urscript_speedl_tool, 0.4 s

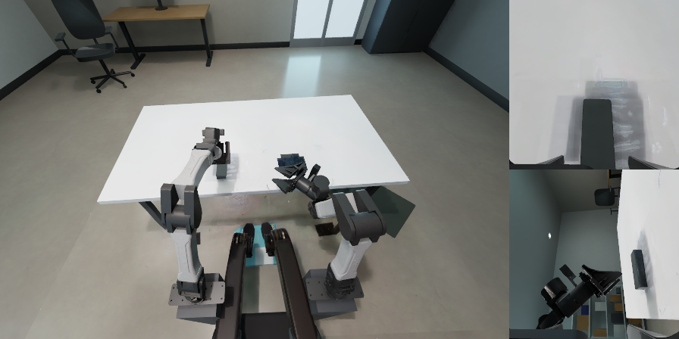R 76 674 517, -73 -6 68, -10 99 -1, 74. L -185 724 634, -3 74 67, 100 0 4, 73. Camera 810, -2 78 63, 100 2 0

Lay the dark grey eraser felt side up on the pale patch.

speedl(in_tool([0.000, 0.000, 0.000, 0.00, 0.00, 0.00]), a=5) # right
rq_move(0) # right
speedl(in_tool([-0.001, 0.000, -0.001, 0.01, 0.00, 0.00]), a=5) # left
rq_move(1) # left
